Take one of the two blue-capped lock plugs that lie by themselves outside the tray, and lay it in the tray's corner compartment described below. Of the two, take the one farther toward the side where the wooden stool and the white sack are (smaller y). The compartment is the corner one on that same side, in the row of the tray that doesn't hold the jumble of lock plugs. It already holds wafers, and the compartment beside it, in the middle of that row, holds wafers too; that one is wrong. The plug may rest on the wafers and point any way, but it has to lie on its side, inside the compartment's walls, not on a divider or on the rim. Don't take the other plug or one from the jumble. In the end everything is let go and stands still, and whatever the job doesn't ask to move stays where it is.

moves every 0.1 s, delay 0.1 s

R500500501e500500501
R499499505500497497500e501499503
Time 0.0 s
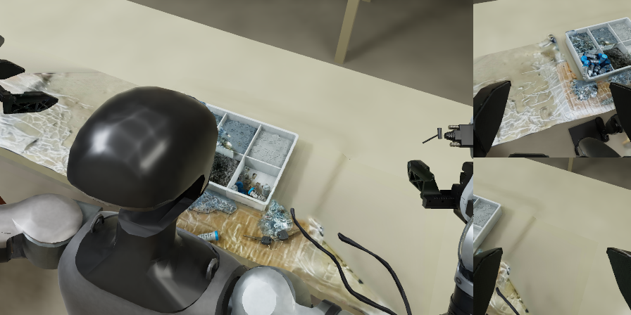C555 R563621329499560580600504498082e546615266 L429623365558558557572497430082e401615302

R498498512499494494500e503497506
R496497519499490490500e505495511
R493496526499487487500e506494514
R490495531499484484500e506493517
R485496536498480481500e507491521
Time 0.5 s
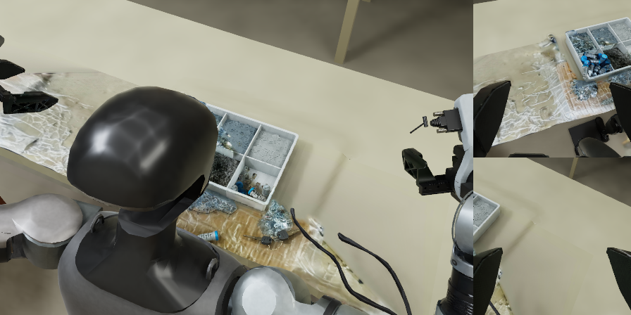C555 R561620336496560580599493510082e547613270 L429623365558558557572497430082e401615302

R480497540499477478500e506491523
R473498542499474476500e505491525
R466500544499470475500e504490528
R459502543499467474500e503490531
R452506540499464473500e501490532
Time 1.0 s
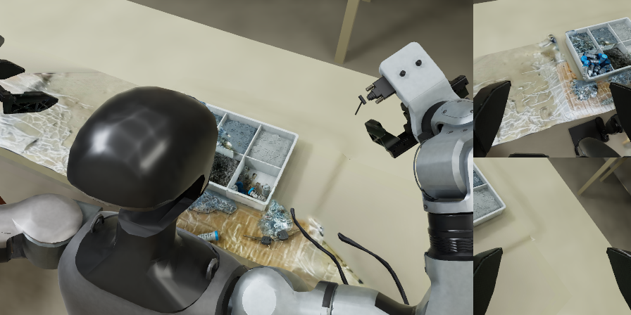C555 R549620354487565575581463546082e550609281 L429623365558558557572497430082e401615302

R444510536499461473500e498491533
R438516530498459473500e496491534
R434520523498456473500e493491535
R432525514498454474500e491492534
R433530505497453475500e488493533
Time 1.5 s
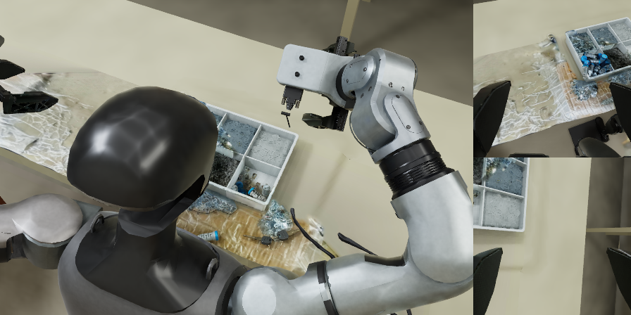C555 R523628367472575559521444580082e548605297 L429623365558558557572497430082e401615302

R435534495496452476500e486494532
R440537485495451476500e484495531
R446539477495451477500e482496529
R453539470494452479500e481497527
R463539465493454480500e480498525
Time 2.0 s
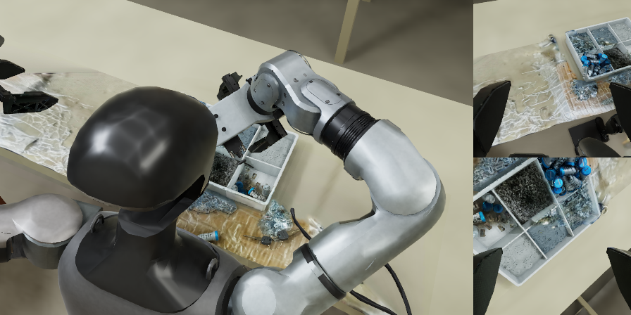C555 R496646361468590529444457571082e541604311 L429623365558558557572497430082e401615302

R472537462492456481500e479499523
R480534462492459482500e479499520
R488530463492462484500e480500518
R494526465492465486500e482500515
R499521468492469487500e483500512
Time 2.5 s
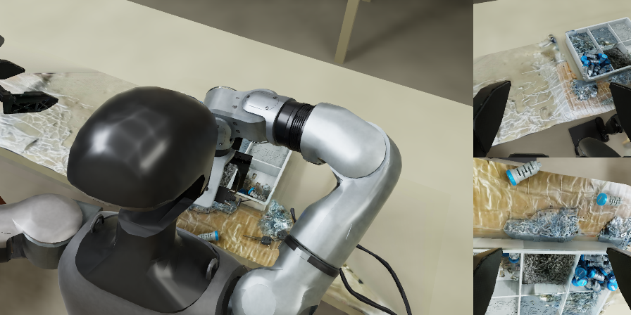C555 R486662345484599500404484524082e532604321 L429623365558558557572497430082e401615302

R502517473493474489500e485500510
R505512479494479491500e488500507
R505508484496484493500e491499505
R504504490498490495500e494499502
R502501496500496497500e497498500
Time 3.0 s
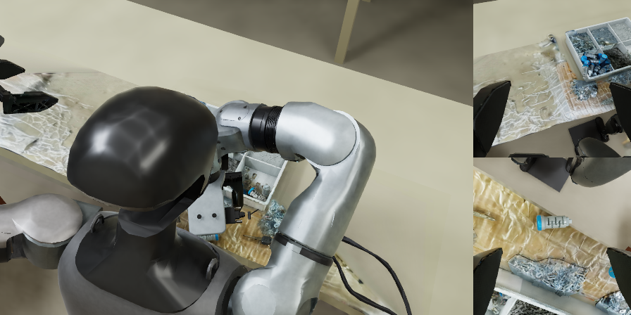C555 R487669334500599487400499491082e526605325 L429623365558558557572497430082e401615302

hold
hold
hold
hold
hold
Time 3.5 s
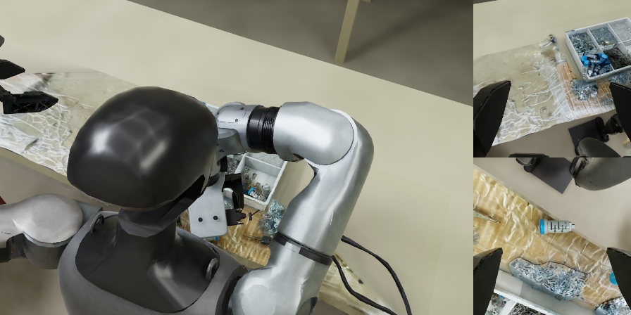C555 R487669334502599488401500488082e525605325 L429623365558558557572497430082e401615302

hold
hold
hold
R499505498499500500472
R497511497499500500472
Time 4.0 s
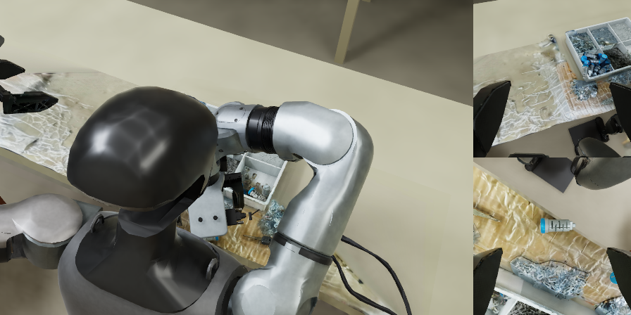C555 R488669334502599488401501488076e525605325 L429623365558558557572497430082e401615302

R497516496500501501484
R499517497
R500512498
R500511499
R500511499
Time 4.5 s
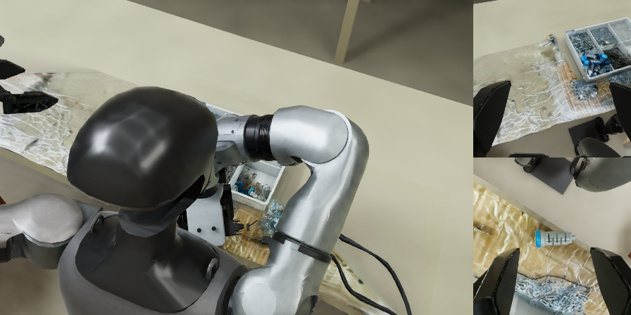C555 R487674332502599488401500489055e525607327 L429623365558558557572497430082e401615302

R500511498
R500507499
R500507499
R500508499
R500509499
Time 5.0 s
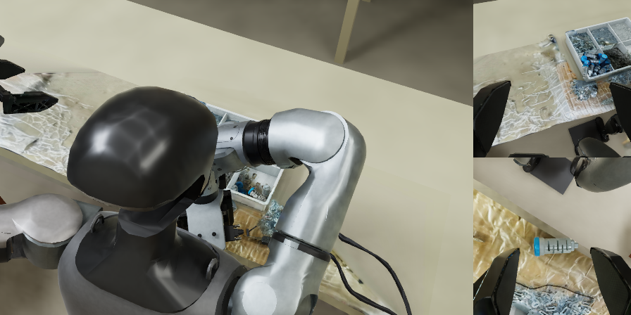C555 R487678332502599488401500489055e524609328 L429623365558558557572497430082e401615302

R500509499
R500506499
R500504499
hold
hold
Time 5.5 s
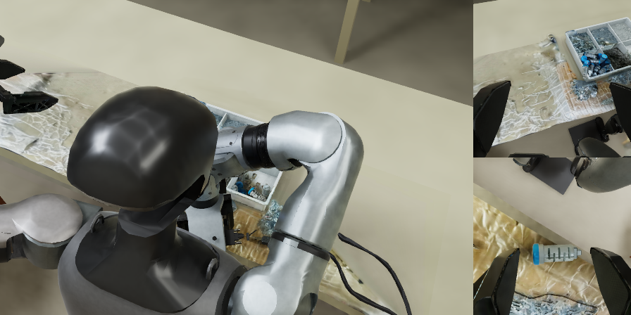C555 R487680332502599488401501489055e524610329 L429623365558558557572497430082e401615302

hold
hold
hold
hold
hold
R500500500500500500460
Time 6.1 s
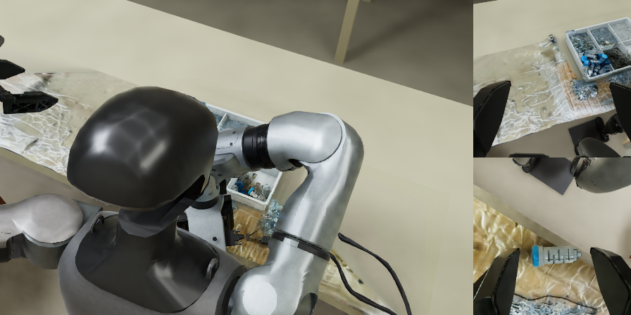C555 R487681332501599488401500489055e524610329 L429623365558558557572497430082e401615302

R500500500500500500460
R500500500500500500460
R500500500500500500464
R500500500500500500464
R500500500500500500464
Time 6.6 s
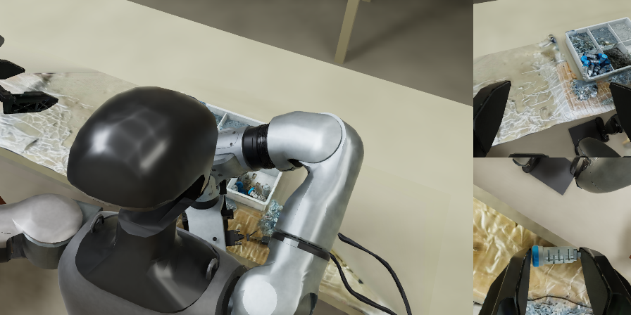C555 R487681332501599488401500489036e524610328 L429623365558558557572497430082e401615302

R501489502
R502479505
R503471509
R504470511
R507472514
R508473516
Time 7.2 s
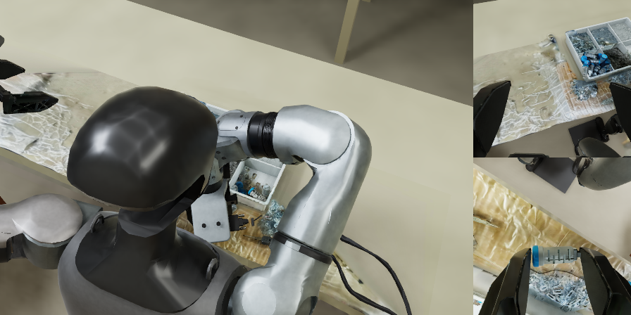C555 R489673335503599488401501489036e526607326 L429623365558558557572497430082e401615302

R505481512
R501489506
R499494502
R498495502
R498496502
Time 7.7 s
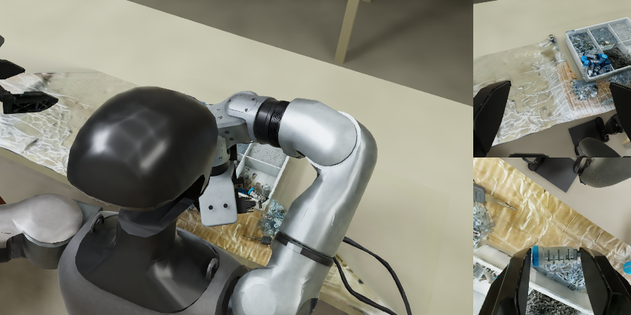C555 R491668338503599487401501488036e527606325 L429623365558558557572497430082e401615302

R498496502
R499497502
R499498501
hold
hold
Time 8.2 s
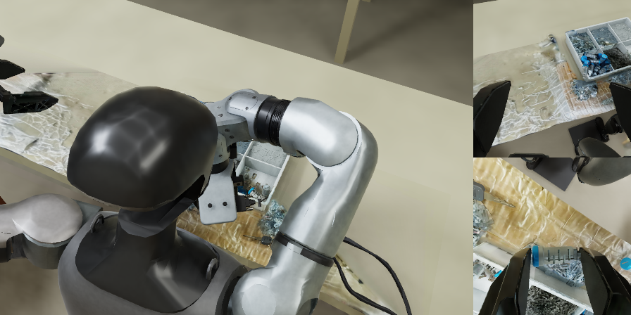C555 R491667338502599488401500489036e527605325 L429623365558558557572497430082e401615302

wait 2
R508499512504505499490
R516497523508510498490
R523497532511514497490
R527499533511514496490
R527501534511514496490
R527502534511515496490
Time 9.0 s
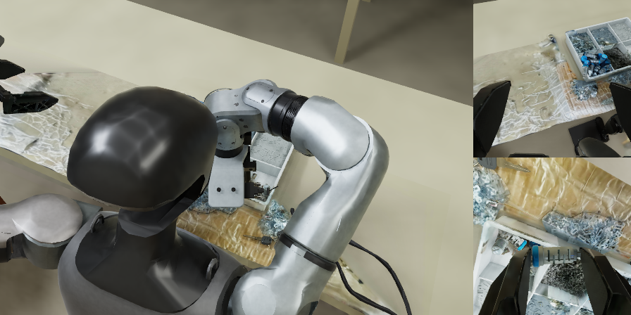C555 R497665348502600499400502505036e530605323 L429623365558558557572497430082e401615302

R526502534511515496490
R527503534512516496490
R527505534513516496490
R527507533513517495490
R519505523509511496490
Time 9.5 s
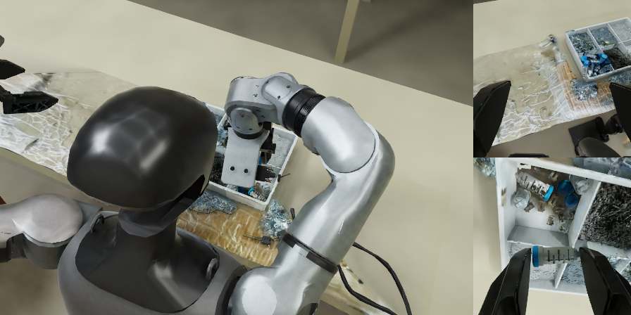C555 R506666362507599515404502528036e531607323 L429623365558558557572497430082e401615302

R517507520509511496490
R514509518508510497490
R515510519509511496490
R509507512506506497490
R508507509504504498490
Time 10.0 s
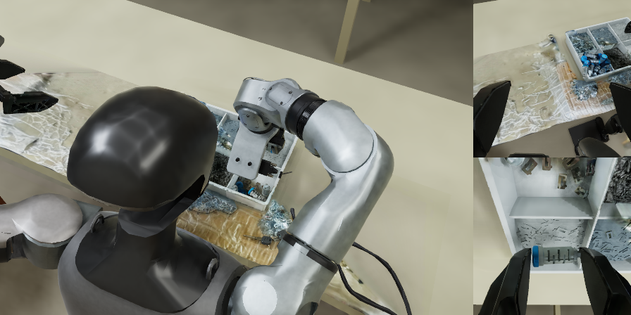C555 R512669371513596526410501544036e532609324 L429623365558558557572497430082e401615302

R506509506
R506510506501501498490
R506508507502501498490
R505508507502501498490
R505508506
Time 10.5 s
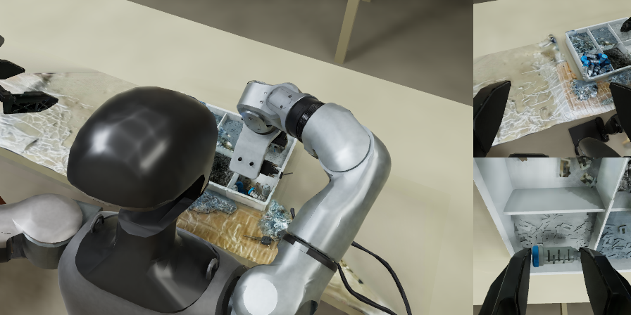C555 R514672373514595528412500547036e532611325 L429623365558558557572497430082e401615302

R505508506502500498490
R505506505
R504504503
R502502502
R502502501
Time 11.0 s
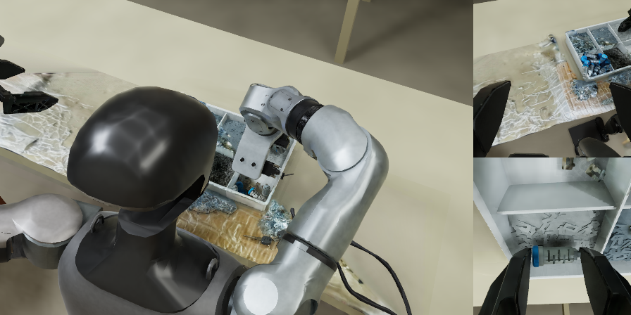C555 R515674375515595529412499548036e532612326 L429623365558558557572497430082e401615302

R502502501
R502502501
hold
hold
hold
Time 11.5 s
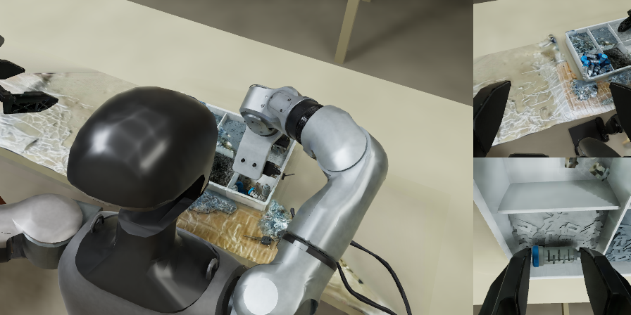C555 R515674375516594529412500548036e532613326 L429623365558558557572497430082e401615302

hold
R500500500500500500514
R500500500500500500512
R500500500500501500510
hold
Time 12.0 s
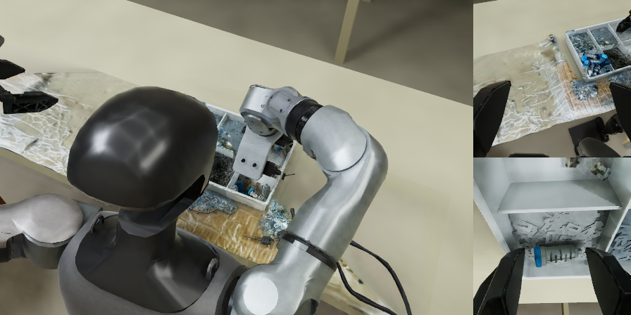C555 R515674375516594530412500548047e532613326 L429623365558558557572497430082e401615302

hold
hold
R499486498
R499472496
R496463491
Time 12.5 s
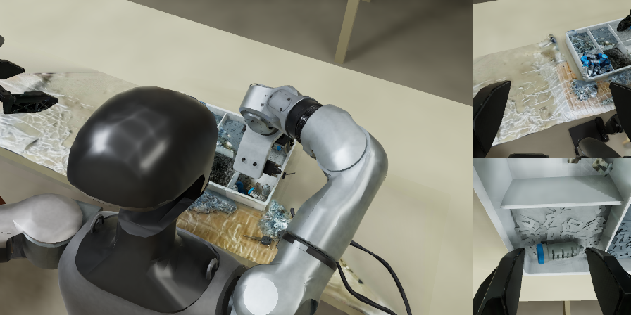C555 R516672375518594530413501548047e532611325 L429623365558558557572497430082e401615302

R494462487
R492466480
R490468476
R492481482
R494492491
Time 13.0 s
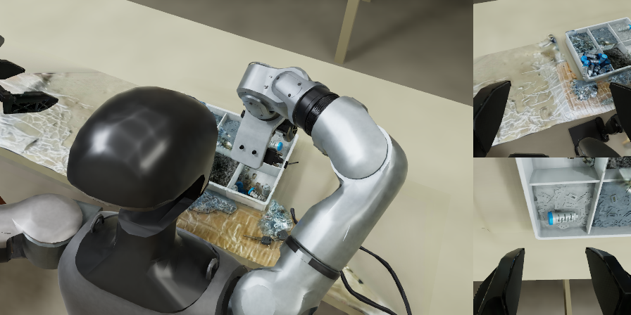C555 R515657369518594530413501549047e533603319 L429623365558558557572497430082e401615302

R497499497
R498498499
R498498499
R498498499
R498498500
hold
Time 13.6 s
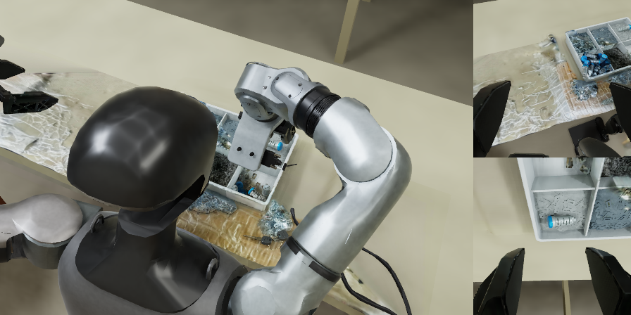C555 R514656368517594529412501548047e534602318 L429623365558558557572497430082e401615302

hold
hold
hold
hold
hold
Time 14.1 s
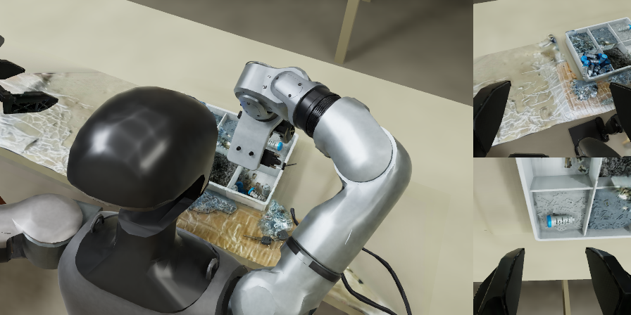C555 R514656368517594530412500548047e534602318 L429623365558558557572497430082e401615302

hold
hold
hold
hold
hold
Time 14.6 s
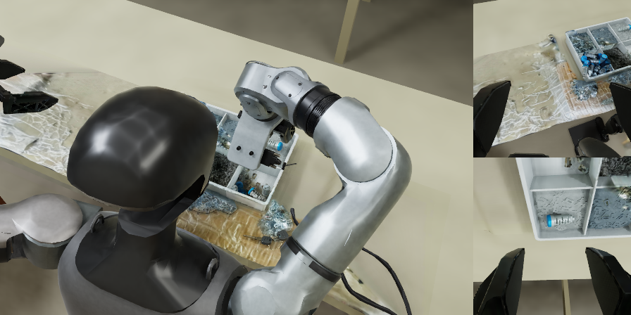C555 R514656368517594530413500548047e534602318 L429623365558558557572497430082e401615302

hold
hold
hold
hold
hold
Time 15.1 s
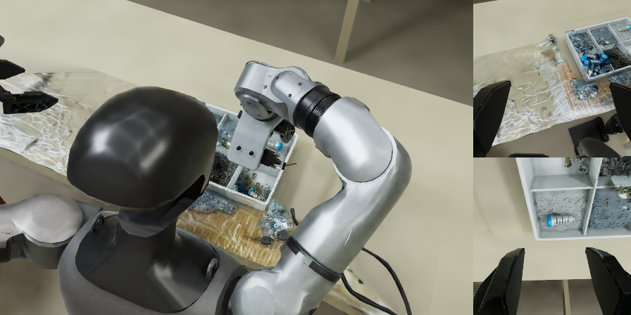C555 R514656368517594530413500548047e534602318 L429623365558558557572497430082e401615302

done
